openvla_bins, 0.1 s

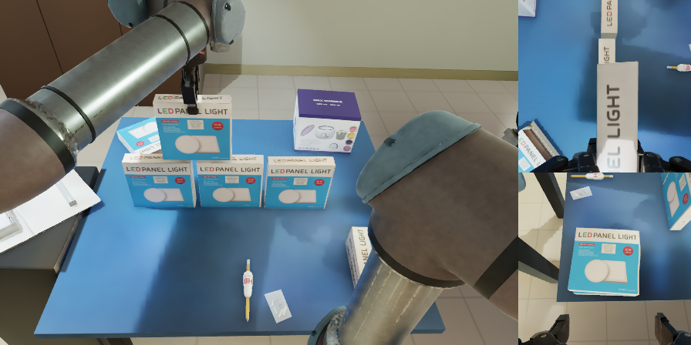R 472 64 776, -35 68 64, -1 -69 72, 87. L -154 -158 864, -5 73 68, 4 68 -73, 37. Camera 837, 4 -72 -69

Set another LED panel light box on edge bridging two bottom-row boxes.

128 128 128 128 128 128 254 128 128 128 128 128 128 105
